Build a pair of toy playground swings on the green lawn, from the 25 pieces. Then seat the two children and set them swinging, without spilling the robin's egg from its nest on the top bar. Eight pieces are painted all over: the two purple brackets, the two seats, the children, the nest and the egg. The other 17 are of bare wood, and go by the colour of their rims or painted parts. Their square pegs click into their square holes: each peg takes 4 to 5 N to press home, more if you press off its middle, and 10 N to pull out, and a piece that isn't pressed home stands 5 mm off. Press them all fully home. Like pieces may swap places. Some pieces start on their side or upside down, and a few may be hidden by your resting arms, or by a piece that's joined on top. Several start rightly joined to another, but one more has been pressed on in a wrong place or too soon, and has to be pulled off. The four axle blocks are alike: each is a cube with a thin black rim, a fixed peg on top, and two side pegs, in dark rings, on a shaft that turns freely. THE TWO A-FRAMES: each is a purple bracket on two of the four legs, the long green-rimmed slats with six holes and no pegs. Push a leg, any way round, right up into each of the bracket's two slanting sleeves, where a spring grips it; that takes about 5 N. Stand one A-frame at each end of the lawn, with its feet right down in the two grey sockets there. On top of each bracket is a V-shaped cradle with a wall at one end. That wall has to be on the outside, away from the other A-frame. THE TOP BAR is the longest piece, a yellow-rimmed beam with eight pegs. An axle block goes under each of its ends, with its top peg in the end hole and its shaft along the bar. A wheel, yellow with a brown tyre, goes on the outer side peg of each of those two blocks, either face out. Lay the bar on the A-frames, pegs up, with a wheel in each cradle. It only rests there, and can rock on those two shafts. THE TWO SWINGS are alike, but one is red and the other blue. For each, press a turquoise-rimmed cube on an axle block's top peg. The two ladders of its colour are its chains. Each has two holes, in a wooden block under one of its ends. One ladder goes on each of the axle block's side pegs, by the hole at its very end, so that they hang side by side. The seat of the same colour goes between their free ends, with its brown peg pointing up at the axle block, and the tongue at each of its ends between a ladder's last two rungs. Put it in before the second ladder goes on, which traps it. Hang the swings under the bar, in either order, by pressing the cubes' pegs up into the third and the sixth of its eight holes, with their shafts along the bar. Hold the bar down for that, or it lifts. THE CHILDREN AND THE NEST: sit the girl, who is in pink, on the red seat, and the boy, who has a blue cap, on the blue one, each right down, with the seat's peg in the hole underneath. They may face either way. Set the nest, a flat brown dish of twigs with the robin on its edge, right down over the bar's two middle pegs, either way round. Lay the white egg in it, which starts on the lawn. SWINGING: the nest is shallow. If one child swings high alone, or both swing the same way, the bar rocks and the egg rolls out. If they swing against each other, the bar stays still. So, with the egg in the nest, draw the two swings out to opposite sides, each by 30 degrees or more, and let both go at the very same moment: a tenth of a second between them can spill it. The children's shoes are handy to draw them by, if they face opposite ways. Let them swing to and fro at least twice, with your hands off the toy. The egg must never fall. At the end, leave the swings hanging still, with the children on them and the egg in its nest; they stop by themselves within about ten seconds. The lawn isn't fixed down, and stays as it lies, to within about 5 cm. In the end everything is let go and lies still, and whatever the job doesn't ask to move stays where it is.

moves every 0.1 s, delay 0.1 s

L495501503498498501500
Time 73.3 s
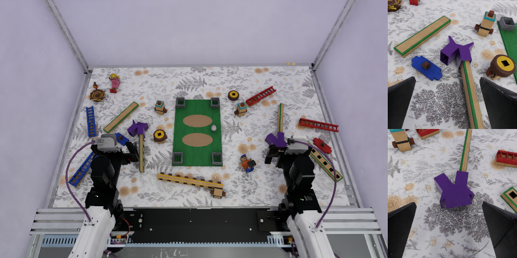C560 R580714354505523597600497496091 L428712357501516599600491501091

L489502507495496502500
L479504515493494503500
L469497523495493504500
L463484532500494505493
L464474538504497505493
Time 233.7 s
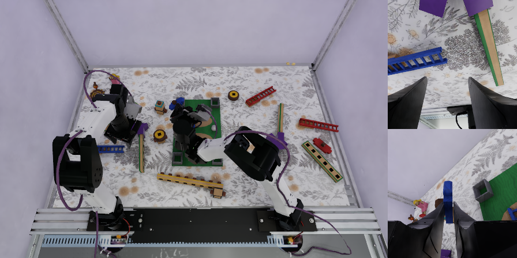C560 R483703396506501600568574496011 L426720359496600509596507472057

L486486501507464507500
L485486502508464507500
L485488502508464507500
L485489502508464507500
L485489502508464507505
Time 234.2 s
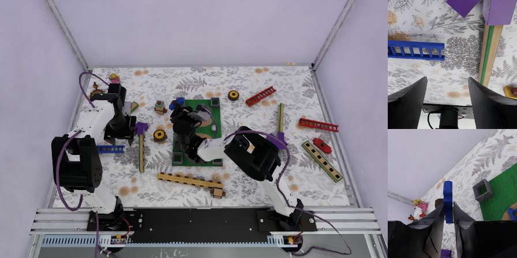C560 R483703396506501600568574496011 L426719359492599509600507506057

L485489502508464507505
L485490501508464508500
L484490501507464508500
L484491501507464508500
L484493501507464508500
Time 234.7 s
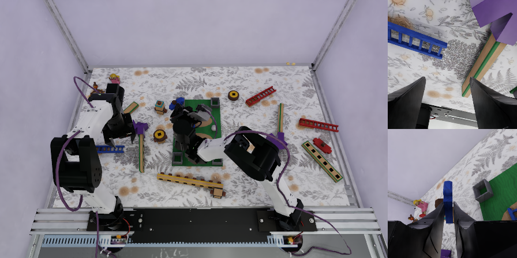C560 R483703396506501600568574496011 L426719360489599508592507540062

L484494501507464508500
L484495500507465508500
L483496499506464508500
L483497498506464509500
L483499496505464509500
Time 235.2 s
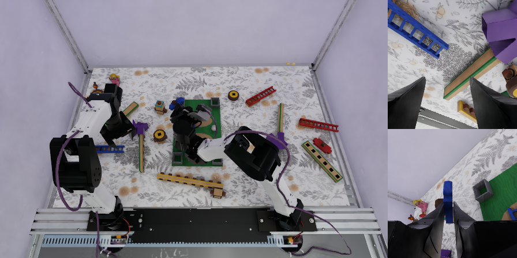C560 R483703396506501600568574496011 L426719361486599507573505569062

L483500495505464509500
L482502494504464508500
L482503493504464508500
L481503493504464509500
L482503492503465509500
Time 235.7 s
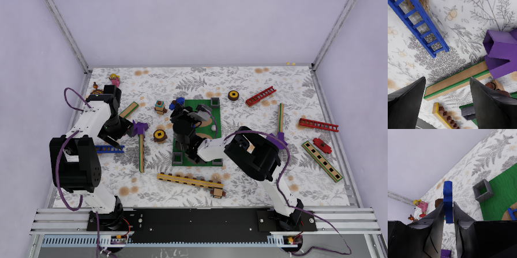C560 R483703396506501600568574496011 L426721362484599505545503589062

L482502492503465509500
L482502492503465509500
L481501492503468509500
L481501491502471509500
L481499491501479509500
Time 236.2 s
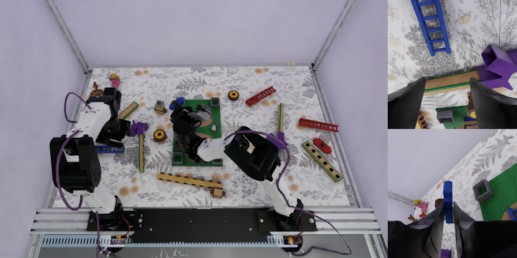C560 R483703396506501600568574496011 L426722362484599502515501599062

L481498491501485510500
L481498491500489510500
L481498491500492510500
L482498490500493510500
L482498490500494509500
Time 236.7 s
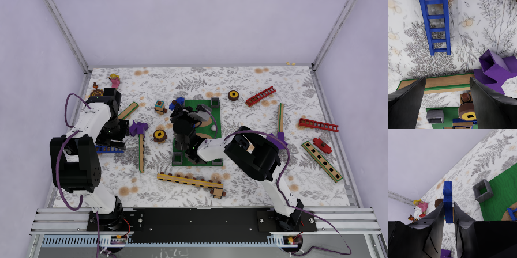C560 R483703396506501600568574496011 L425722363483599501506500600062

L482498490500494509500
L482498490500494509500
L482498491499494509500
L482498491499494509500
L482498491499494509500
L482498491500494509500
L482498491500494509500
L483498492500495509500
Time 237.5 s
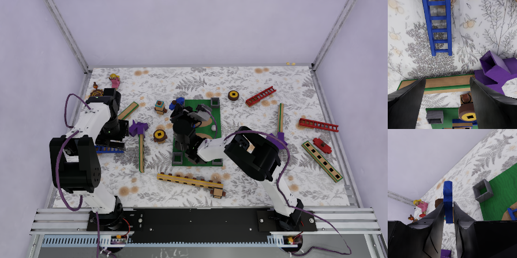C560 R483703396506501600568574496011 L425722362482598500505500600062

L485499493500496508500
L486499493499496508500
L486499493499497508500
L486499493500497508500
L486499494500497508500
L487499494500497507500
L487499494500497507500
L487499494500497507500
L487499494500497507500
L487499494500497507500
L488499495500497507500
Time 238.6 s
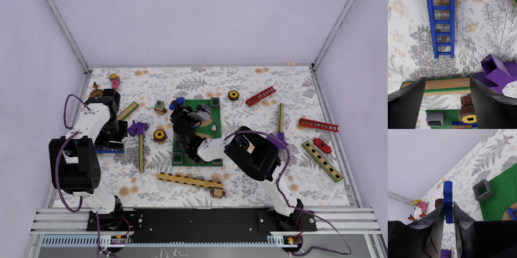C560 R483703396506501600568574496011 L423722361480598500503501600062

L490499497500498505500
L494500498500499504500
L496500498
L497500499
L498500499
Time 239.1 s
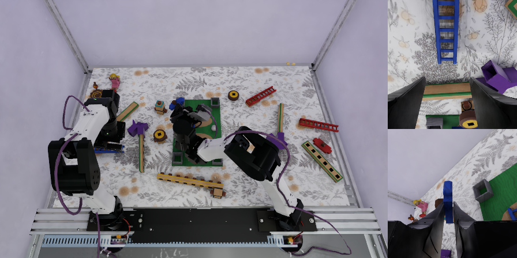C560 R483703396506501600568574496011 L421722360476597500502500600062

hold
hold
L496507499
L494513499
L493519500499500502500
L493520505
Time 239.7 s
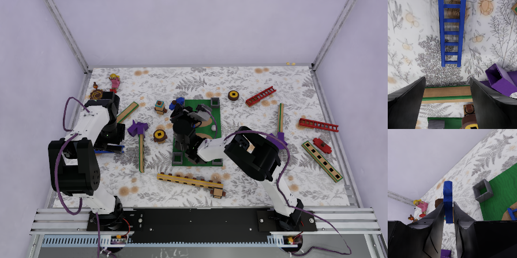C560 R483703396506501600568574496011 L420725358475597497501503600062

L494520508
L495519508
L495518507
L496515507
L496515507
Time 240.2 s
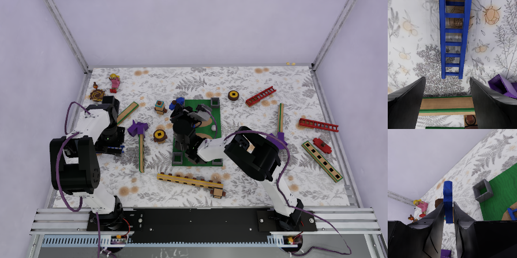C560 R483703396506501600568574496011 L419729358475597498499502600062

L496515506
L497513505
L497513504
L497512505
L497511504
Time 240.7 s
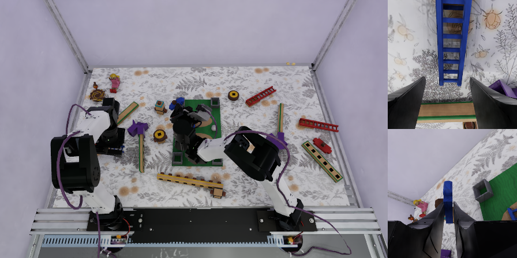C560 R483703396506501600568574496011 L419732359475597499499501600062

L497509504
L498507503
L498506503
L498506503
L498506503
L498506503
L498506503
L498506503499503501500
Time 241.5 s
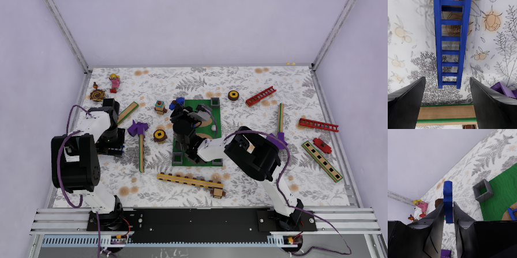C560 R483703396506501600568574496011 L418733359475597499499501600062

L498505503
L499503502
L499501502
L499501501
hold
